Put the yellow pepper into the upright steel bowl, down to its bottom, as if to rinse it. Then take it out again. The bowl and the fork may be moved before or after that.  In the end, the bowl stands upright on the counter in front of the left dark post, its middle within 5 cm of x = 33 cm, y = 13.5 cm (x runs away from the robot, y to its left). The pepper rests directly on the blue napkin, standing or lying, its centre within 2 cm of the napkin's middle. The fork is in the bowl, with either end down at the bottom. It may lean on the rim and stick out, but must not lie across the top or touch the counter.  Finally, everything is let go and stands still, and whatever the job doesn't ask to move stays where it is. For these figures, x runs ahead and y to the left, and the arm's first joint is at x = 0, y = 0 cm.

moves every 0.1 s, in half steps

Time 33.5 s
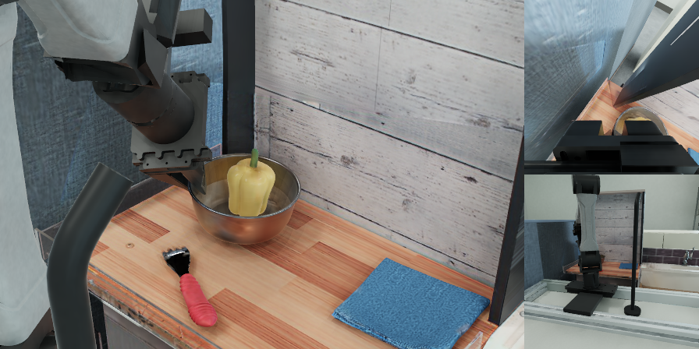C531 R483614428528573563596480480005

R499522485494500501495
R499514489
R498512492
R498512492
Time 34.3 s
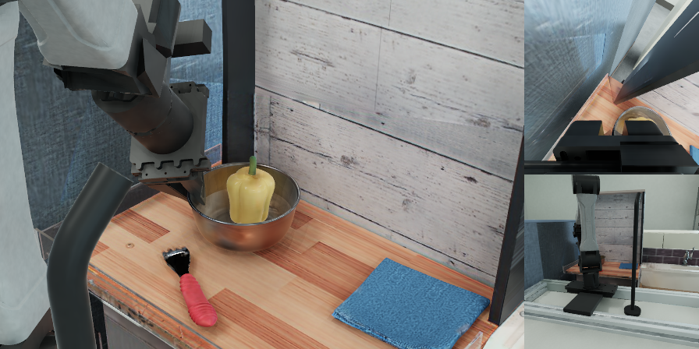C531 R483616426528574561596480481005

hold
R499502498500500500521
R499502498500500500521
R499502498500500500518
R500494504
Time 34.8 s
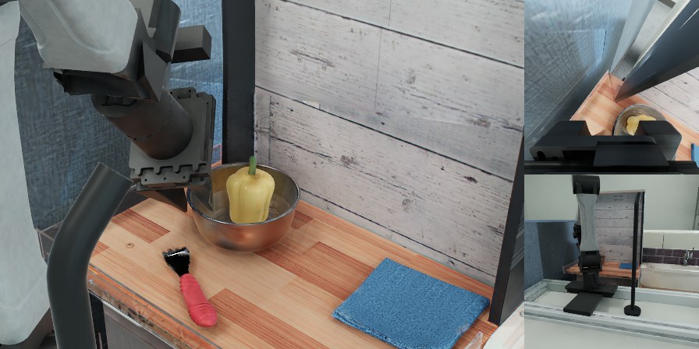C531 R483617425528575560596480481027

R501492506
R501492506
R501492506
R499472507
R497450508
R496408511
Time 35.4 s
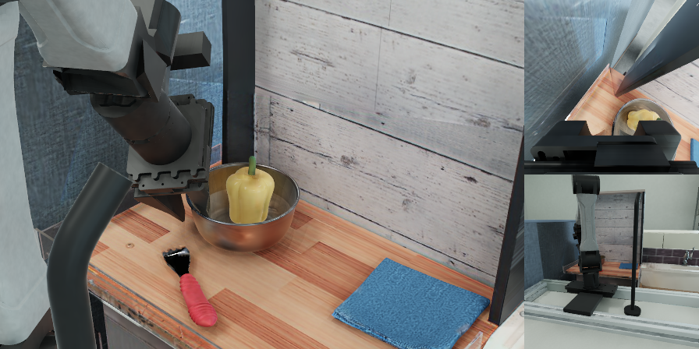C531 R482617422527579555596480482026

R496362529513500498500
R513348522520498504517
R530358503519496511517
R538408479513492516528
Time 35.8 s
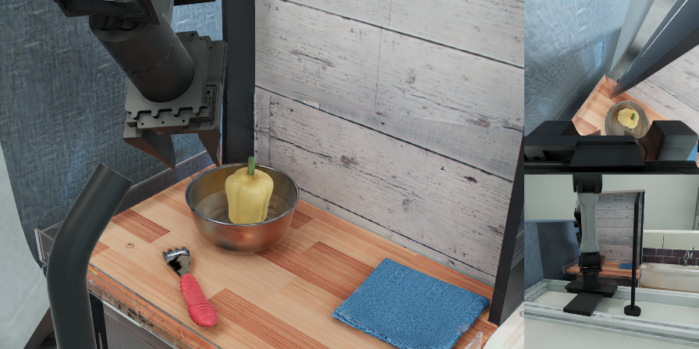C531 R485600421525579557597483481050

R539446476509490518519
R528468479508486516510
R520472486509484513500
R516468492509486509500
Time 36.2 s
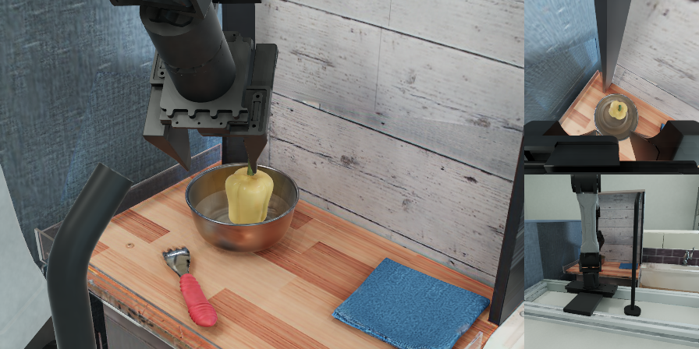C531 R491599415516581556598493482064

R508468498509488504500
R508466503511490504510
R511466504510490502510
R515466499508492503505
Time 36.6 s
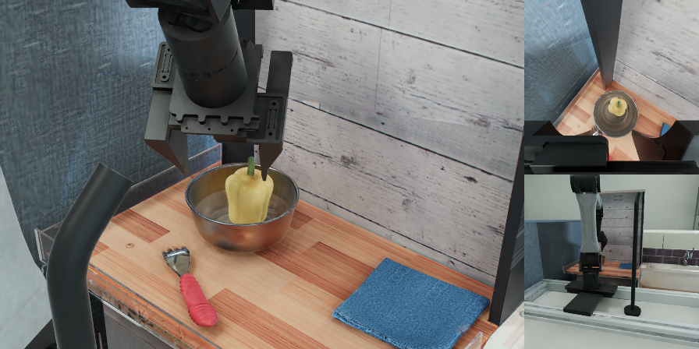C531 R491599412510582556599497486075

R517466498510494502500
R519464502512494501500
R516464501509494500500
R512464505508494498500
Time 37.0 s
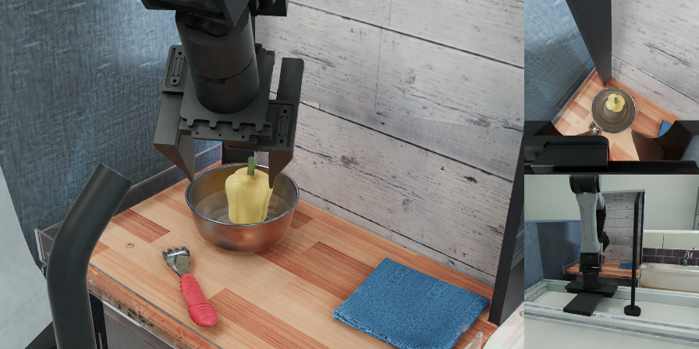C531 R493599410507583556599500487075

R510464511510494497500
R509464513512496496500
R508466512509498496500
R510466511509498496500
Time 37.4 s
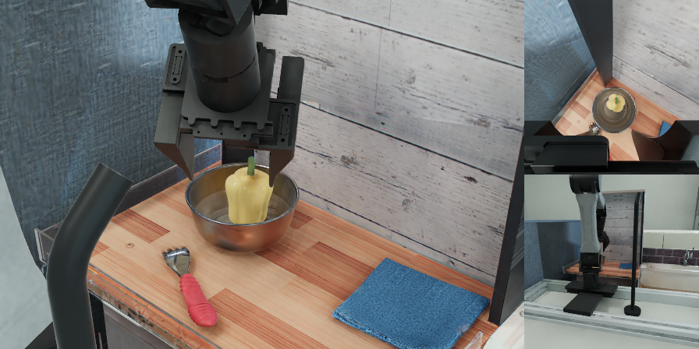C531 R493599410506582556599501488075

R510466511509498496500
R509470509509498496500
R505480506505498497500
R502492504
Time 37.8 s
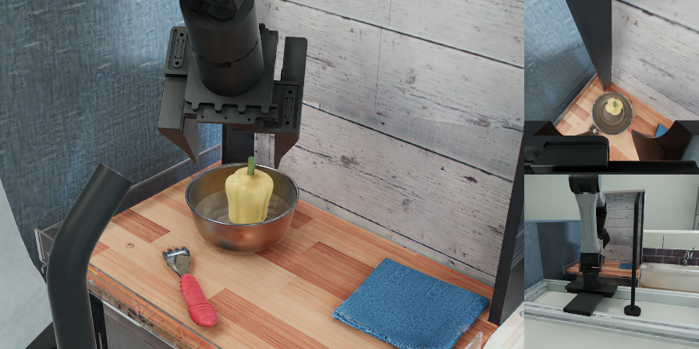C531 R494595412507580560599499489075

hold
hold
hold
R500506504504508498500
R500510509508516498500
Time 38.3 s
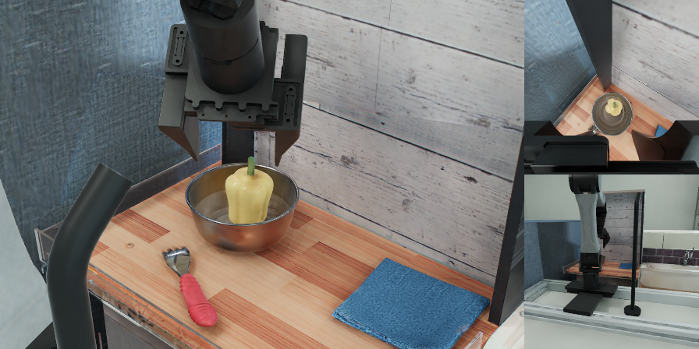C531 R495594413508578562599499488075

R499522516513530496493
R494542510513540498493
R487564509510546502495
R491572509509552504500
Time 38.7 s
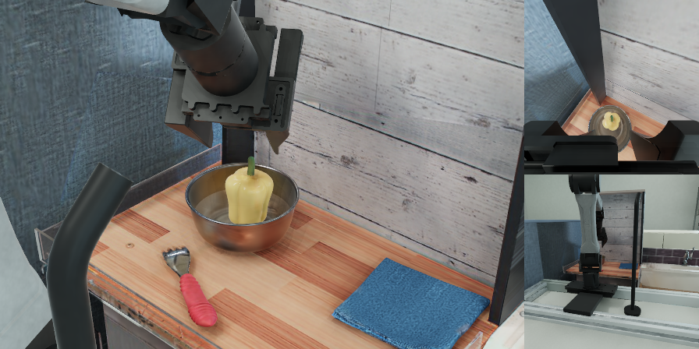C531 R496595420522568570596496474063

R498580510505546506500
R504586507501540506500
R502584495493528508500
R499582489488518508500
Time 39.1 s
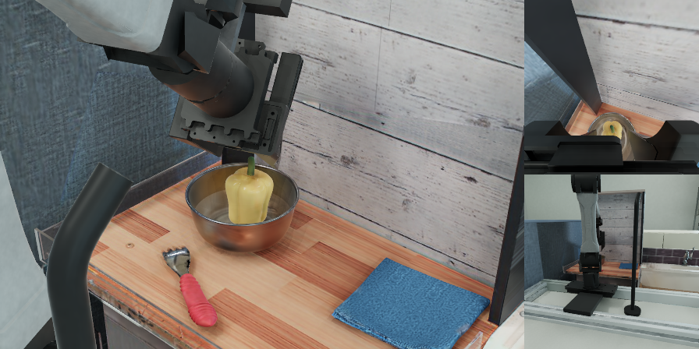C531 R497601424533564570591498459062

R501570493490512507500
R498568496491508504500
R496562491489506505500
R494558487491506504500
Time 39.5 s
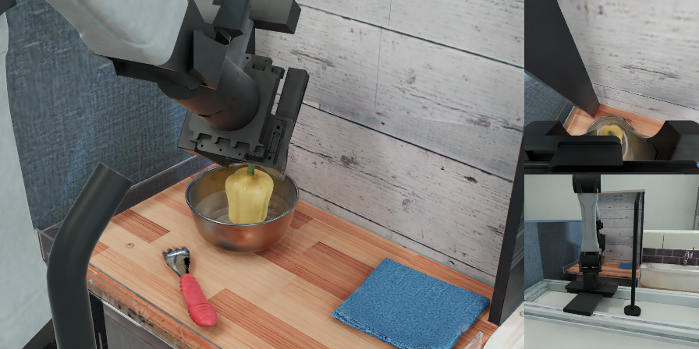C531 R499606426534564569590498457062

R492554488491506504500
R492554488491506504500
R492558488489504505500
R492556488491504504500
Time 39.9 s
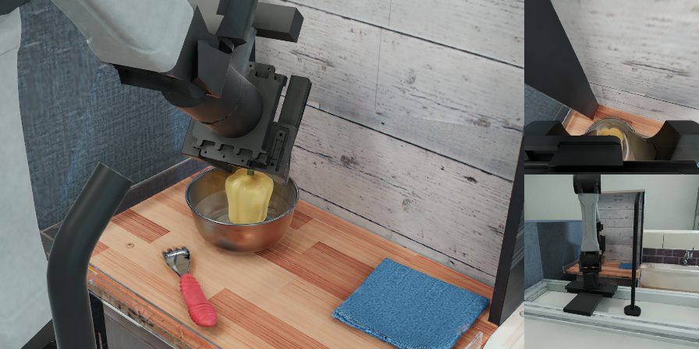C531 R500608428534564569590498456062

R492552488491504504500
R491546487491504504500
R489542483491504504500
R490536485493504504500
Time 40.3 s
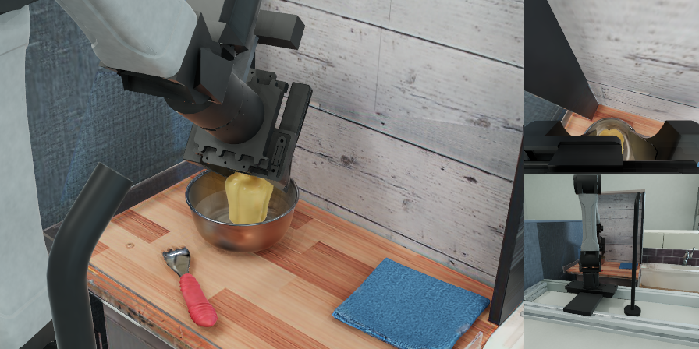C531 R500610428534565568590498456062

R490534485493504504500
R490536485493504504500
R490536485493504504500
R487534484493504504500
R490526485494502505500
